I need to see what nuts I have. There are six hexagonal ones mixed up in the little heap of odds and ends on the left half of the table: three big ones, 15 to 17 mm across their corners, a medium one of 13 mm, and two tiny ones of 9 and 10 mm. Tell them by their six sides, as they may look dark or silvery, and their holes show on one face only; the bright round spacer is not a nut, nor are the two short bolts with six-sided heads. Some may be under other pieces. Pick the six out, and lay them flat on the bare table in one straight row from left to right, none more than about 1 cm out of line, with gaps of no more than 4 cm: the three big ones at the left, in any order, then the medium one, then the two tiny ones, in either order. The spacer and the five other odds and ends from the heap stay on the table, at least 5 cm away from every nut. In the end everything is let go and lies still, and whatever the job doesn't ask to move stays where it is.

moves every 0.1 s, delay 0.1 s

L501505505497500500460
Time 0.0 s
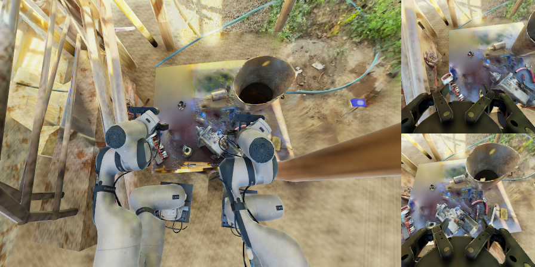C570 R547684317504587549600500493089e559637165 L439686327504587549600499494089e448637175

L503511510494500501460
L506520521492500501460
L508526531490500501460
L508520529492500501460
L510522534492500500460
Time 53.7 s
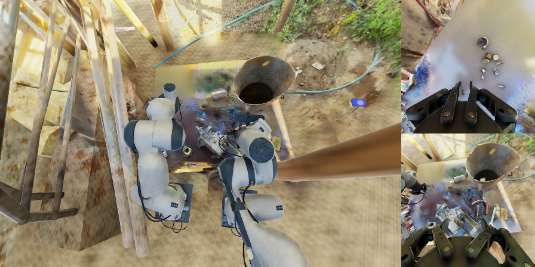C570 R547684317504587549600500493089e559637165 L439771391485598508571505570026e458634293

L501500541511476516500
L500501537511476516500
L498501534511476516500
L496502528511476516500
L494503523511475516500
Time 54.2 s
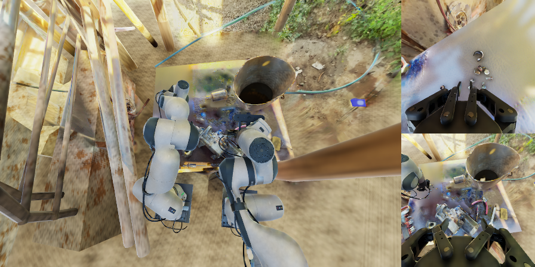C570 R547684317504587549600500493089e559637165 L442772403467594512547505588026e471643297

L492503516510477516500
L491502512510478515500
L491500509507485512500
L491498508505491509500
L490495507504495506500
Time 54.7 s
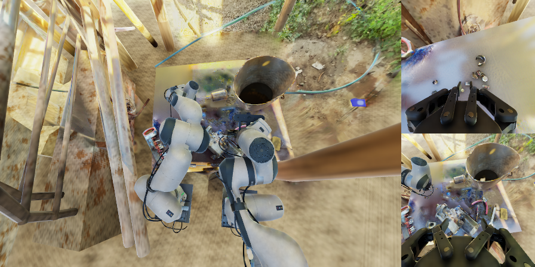C570 R547684317504587549600500493089e559637165 L443776406452587510524502597026e482653299

L489493505503497505500
L490491504503497504500
L492491503502498504500
L493491503502498504500
L493492502502498503500
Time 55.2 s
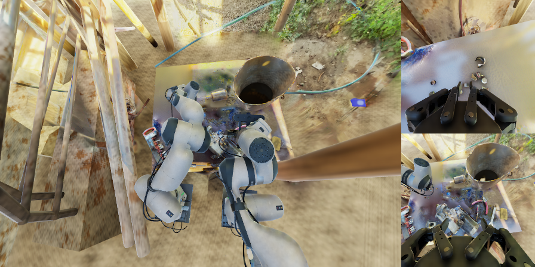C570 R547684317504587549600500493089e559637165 L442776407451586510522501598026e483655300

L494496502502498503500
L497502501
L499507500
L500510500
L500509501
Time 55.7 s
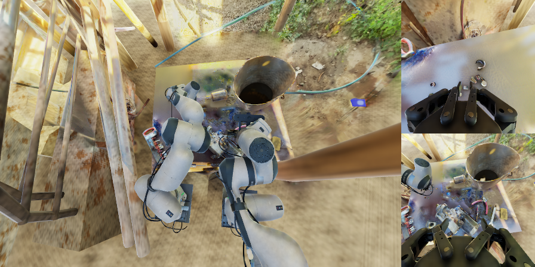C570 R547684317504587549600500493089e559637165 L441775407449585510520500598026e483655300

L500509502
L501509502
L501509502
L501508501
L502506501
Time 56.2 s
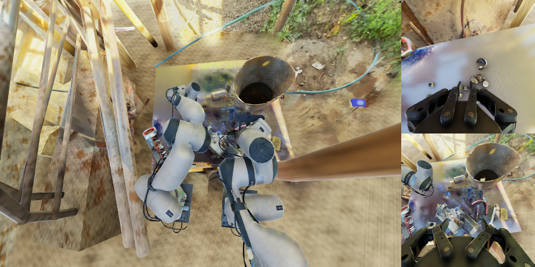C570 R547684317504587549600500493089e559637165 L440778407447584510520501598026e483657301

L502505502
L503503502
L503503503
L503503503
L503503502
L503503502
L502503502
L501502501
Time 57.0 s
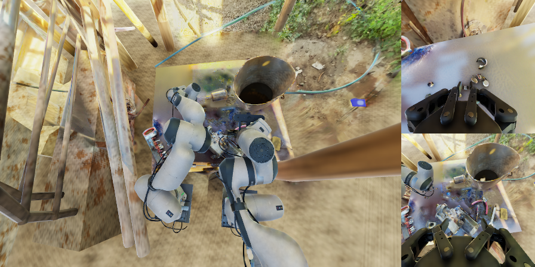C570 R547684317504587549600500493089e559637165 L441779407447584510520501598026e483658301

hold
hold
hold
hold
hold
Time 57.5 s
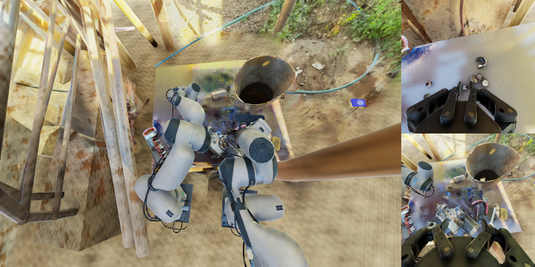C570 R547684317504587549600500493089e559637165 L440780408448585511520500598026e483658301

hold
hold
hold
L501499499500500500473
L500499499500500500473
L500499499499500500477
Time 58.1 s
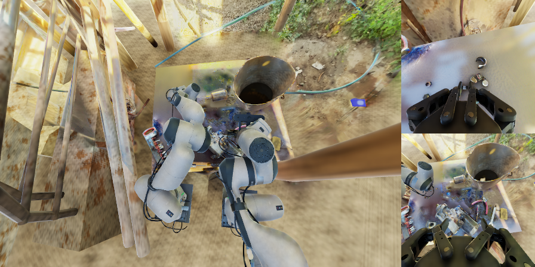C570 R547684317504587549600500493089e559637165 L441780408448585511520500598019e483658301

L500499498499500500485
L500499498499500500485
L500499498499500500485
L500487498
L500474498
L499466496497504497490
L497461493494507495490
L493466487490512491490
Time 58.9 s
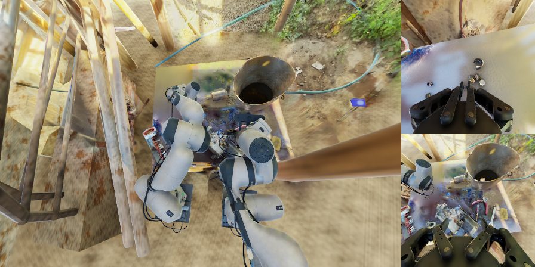C570 R547684317504587549600500493089e559637165 L441774409450586512523500597015e480654300

L491474482486515488490
L490485477484517485490
L491493475484518483490
L492498472484518482490
L493501469484518482490
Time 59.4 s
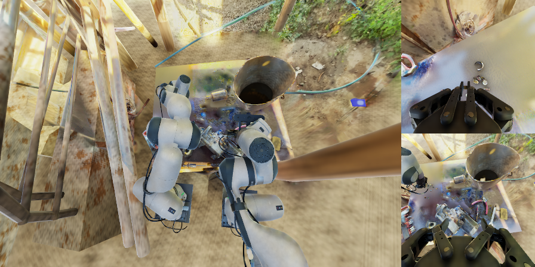C570 R547684317504587549600500493089e559637165 L437767406463593507541509591015e470645299

L493501468484518482490
L493501467484518482490
L493501467484518482490
L493502467484519482490
L493502468484519482490
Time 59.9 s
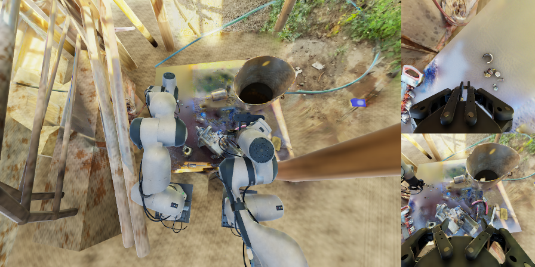C570 R547684317504587549600500493089e559637165 L432767396482598495562515577015e457639298

L493502470485519482490
L495502475485518482490
L496502479485518482490
L498504484485518482490
L498508488485519482490
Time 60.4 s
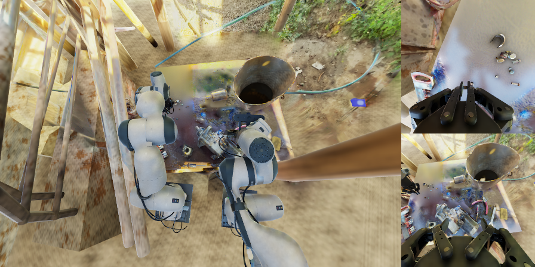C570 R547684317504587549600500493089e559637165 L427765384500597477582513555015e446639299

L500515493485519482490
L501522497484518481490
L503526502486516483490
L504528505488514485490
L505526507492509489490
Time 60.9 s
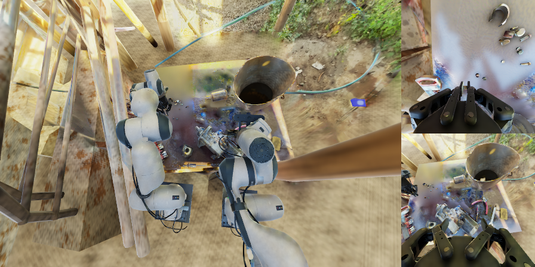C570 R547684317504587549600500493089e559637165 L425767380510591460594505534015e440646304

L507522507495505492490
L507516506497503494490
L507511505498502495490
L506508503498501496490
L506508502498500496490
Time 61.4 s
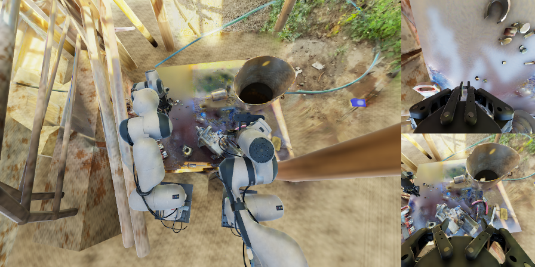C570 R547684317504587549600500493089e559637165 L425771382511589457595503530015e439653308

L506508501498500496490
L506509501498500496490
L504514501498500497490
L502517501
L500517501
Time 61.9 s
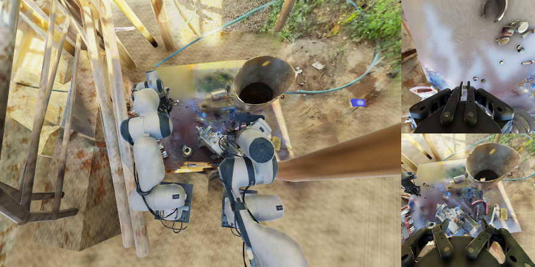C570 R547684317504587549600500493089e559637165 L427772382514588455595500530015e438655309

L499514501
L499509502
L499508503
L499508503
L499508503
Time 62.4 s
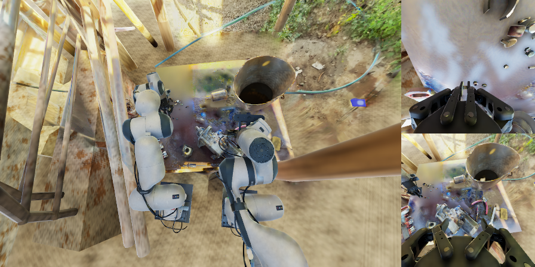C570 R547684317504587549600500493089e559637165 L427777381515587454595500530015e438659311

L499509502
L499507503
L498505503
L498503504
L498502504
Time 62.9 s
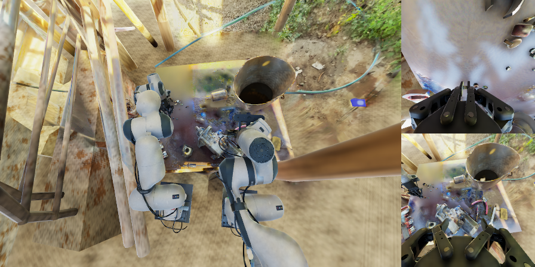C570 R547684317504587549600500493089e559637165 L427779381515587453596500530015e438660311

L499502504
L499502504
L499502503
L499502502
hold
hold
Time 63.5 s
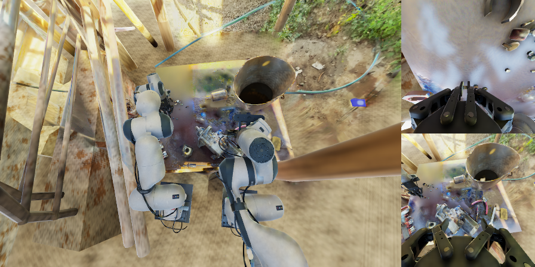C570 R547684317504587549600500493089e559637165 L427779382515588455595500530015e438660311

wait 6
L501499498
hold
hold
hold
hold
hold
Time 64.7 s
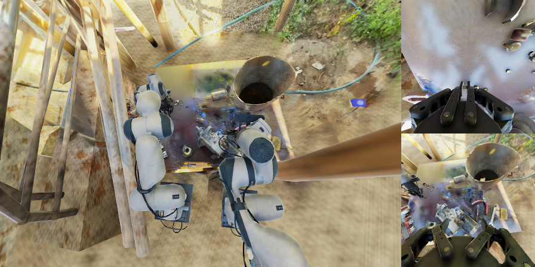C570 R547684317504587549600500493089e559637165 L427780382514588455595500530015e438660311

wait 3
L500499499500500500514
L500499499500500500510
L500499500500500500510
hold
L500490501
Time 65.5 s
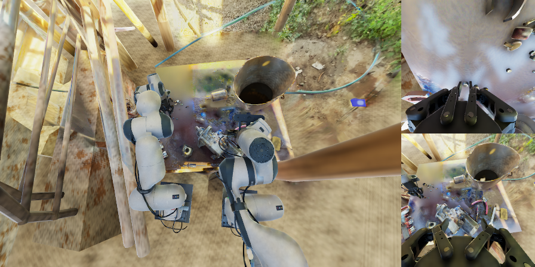C570 R547684317504587549600500493089e559637165 L427780382514588455595500530025e438659311

L500482501
L506477506505500502500
L512475511510500503500
L523479518513500505500
L531484522513500505500
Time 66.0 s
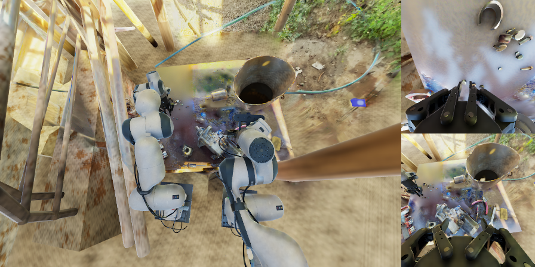C570 R547684317504587549600500493089e559637165 L429774387512592463596499529025e440655309

L532489521511499505500
L533497523511498505500
L531502526511497505500
L528505525511497504500
L525508523512497505500
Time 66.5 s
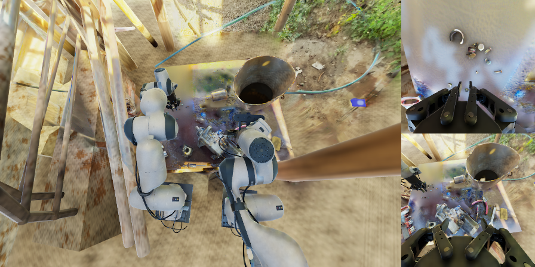C570 R547684317504587549600500493089e559637165 L441772397507597478596499527025e447649306

L520510520513497505500
L514508513510497504500
L507508505511498505500
L500507501513498505500
L497507498510498505500
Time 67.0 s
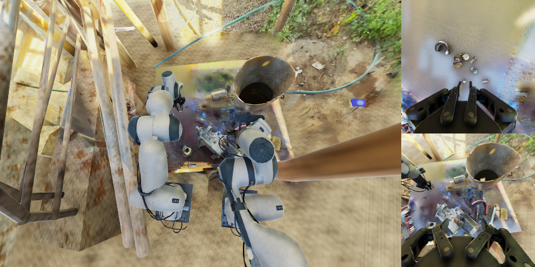C570 R547684317504587549600500493089e559637165 L447775403504600493596498528025e451647305

L497505495505498504500
L498502495502498503500
L499499499
L499498500
L499498501
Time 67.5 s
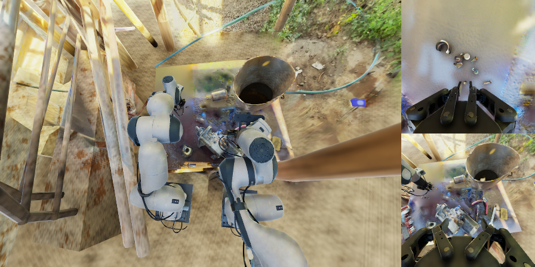C570 R547684317504587549600500493089e559637165 L447778402502600500596498528025e452645303

hold
hold
L499502501
L499505502
L500507502
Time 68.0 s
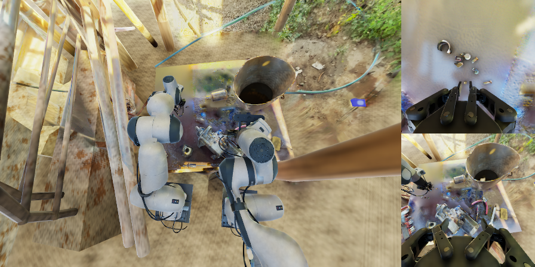C570 R547684317504587549600500493089e559637165 L447777402500600500596500530025e452644303

L499510502
L499512502
L499513503
L499513503
L500512503
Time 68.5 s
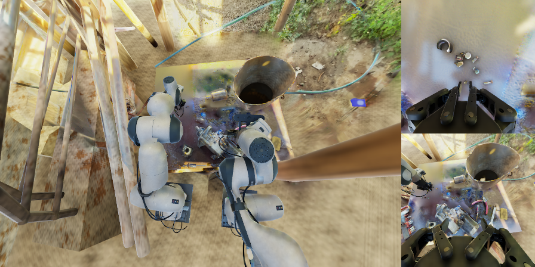C570 R547684317504587549600500493089e559637165 L447778401500600500595500530025e452645303

L500510504
L500509504
L500508504
L500507504
L500507504
L500507504
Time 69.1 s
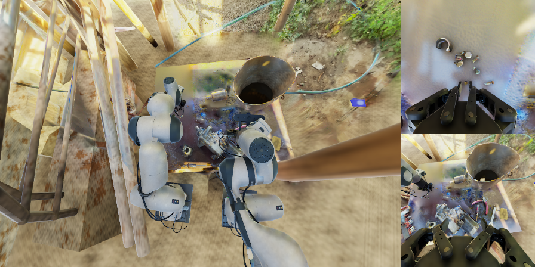C570 R547684317504587549600500493089e559637165 L447780401500600500595500530025e452645304

L501505505
L501503505
L501501505
L501501504
L500501502
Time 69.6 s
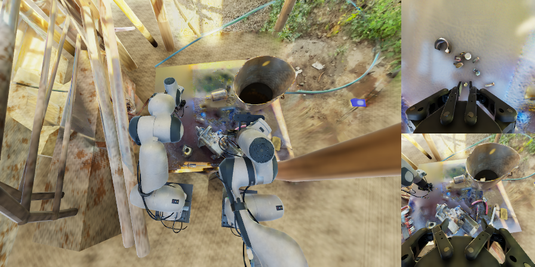C570 R547684317504587549600500493089e559637165 L447781402499600500596500530025e452646304

hold
hold
L500501498
L500501498
L500502498499500499474
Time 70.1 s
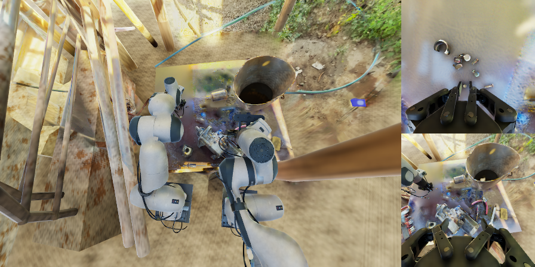C570 R547684317504587549600500493089e559637165 L447781403499600501596500530025e452647305

L500502498499500499474
L499502497499500500478
L498503497499500500487
L497502497499500500492
L497502497499500500492
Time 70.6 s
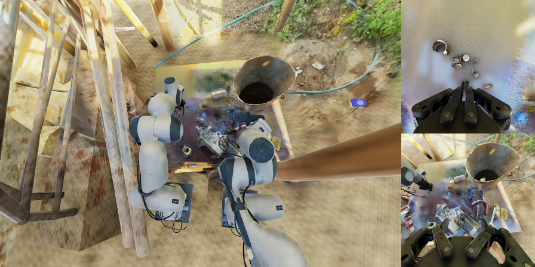C570 R547684317504587549600500493089e559637165 L447781403500600501596500530008e452647305

L497491497499500500492
L498479497
L502471490499499500492
L507463485500497500492
L515463472500496500492
L522465459500496500492
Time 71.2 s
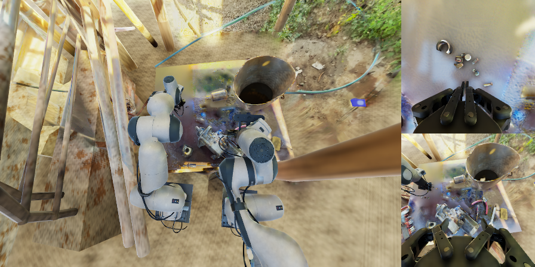C570 R547684317504587549600500493089e559637165 L447778402500600499595500531008e452645303

L523472455500497500492
L524479451501497501492
L523485451502496501492
L519489455503496501492
L516495460503496501492
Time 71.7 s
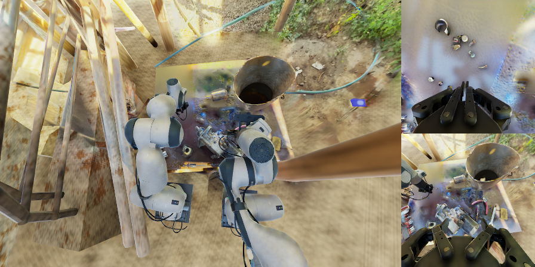C570 R547684317504587549600500493089e559637165 L455774390501600497593501536008e454637297

L512498466503496501492
L508497474503496501492
L504499483504496500492
L502499490504496500492
L501497493504496500492
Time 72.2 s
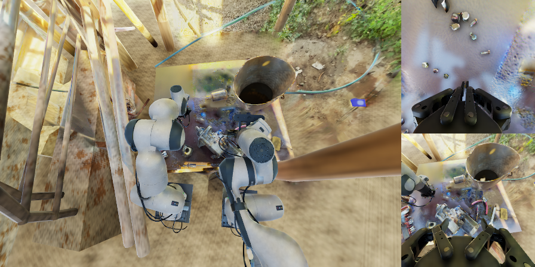C570 R547684317504587549600500493089e559637165 L459778381500600496592501540008e456634294

L501497496504497500492
L502498497504498500492
L502497498503499500492
L503496499503499500492
L503495499503499500492
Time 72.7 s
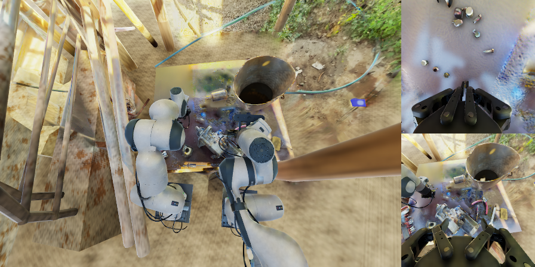C570 R547684317504587549600500493089e559637165 L458780380500600497591502542008e456634294

L503494500503499500492
L503493500504499500492
L503493500504499500492
L503494499
L502497497
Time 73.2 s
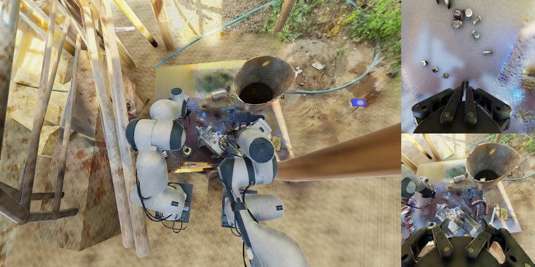C570 R547684317504587549600500493089e559637165 L459780380499600499591501542008e457634294

L501499496
L500502497
L500504498
L500503499
hold
